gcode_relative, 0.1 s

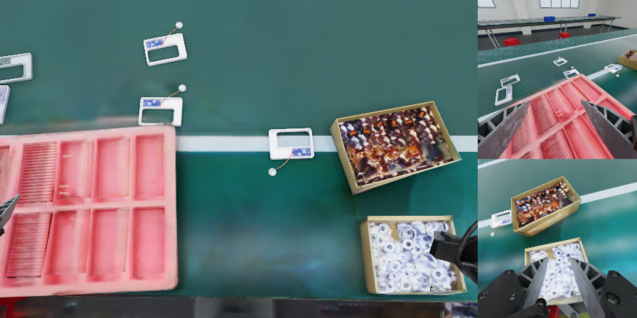R 204 -370 142, 47 3 -88, -17 -98 -12, 33. L 262 386 196, 75 -35 -56, -41 -91 1, 83. Camera 119 -15 831, 30 0 -95, 1 -100 0

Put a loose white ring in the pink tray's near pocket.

T1 G91 G1 X-7.3 Y6.1 Z-7.1 A0.6 B4.1 C-4.4 S32.0
